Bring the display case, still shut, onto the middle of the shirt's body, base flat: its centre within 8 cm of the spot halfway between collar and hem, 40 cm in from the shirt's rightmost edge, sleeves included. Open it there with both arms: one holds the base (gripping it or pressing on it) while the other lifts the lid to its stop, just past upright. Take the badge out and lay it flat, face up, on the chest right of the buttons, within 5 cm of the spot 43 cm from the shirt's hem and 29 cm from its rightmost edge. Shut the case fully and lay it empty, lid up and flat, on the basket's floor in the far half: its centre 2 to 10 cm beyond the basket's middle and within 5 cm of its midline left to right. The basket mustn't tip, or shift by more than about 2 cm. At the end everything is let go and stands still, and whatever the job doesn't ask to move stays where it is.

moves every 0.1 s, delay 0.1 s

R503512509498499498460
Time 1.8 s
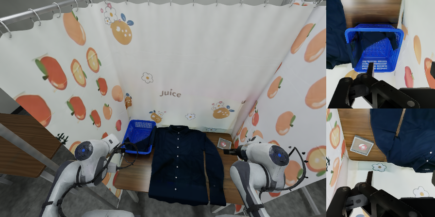C546 R606692347502587550400501502089e588650197 L429695352501588547400498506088e433651202

R507524517496498497460
R510534526494497495460
R510529523495497495470
R512531525494497494486
R514531527494497494493
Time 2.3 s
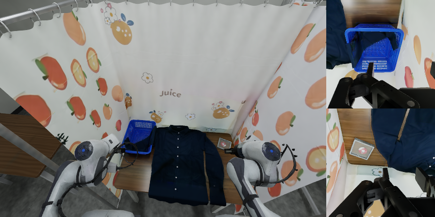C546 R607701352503589546400503501043e588644203 L429695352501588547400498506088e433651202

R516533530494496493500
R514523524495497494500
R515525526495496494500
R516525528494496494500
R517529531494496493500
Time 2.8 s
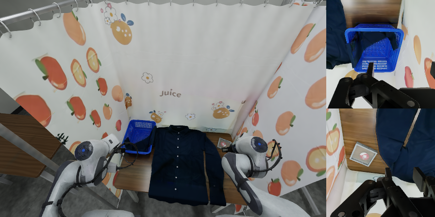C546 R609713359506592540400508497039e589634217 L429695352501588547400498506088e433651202

R515522526495497494500
R516525528495496494500
R517527529494496493500
R518531532494496492500
R516524526495497494500
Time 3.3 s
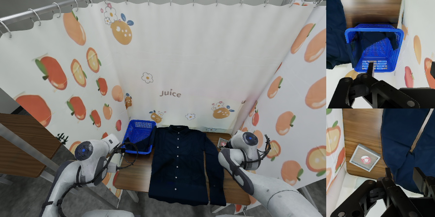C546 R612723367510594534401513493039e591627234 L429695352501588547400498506088e433651202

R517526528495497494500
R518528530494497493500
R519531533494496492500
R516524527495497494500
R516526529495497494500
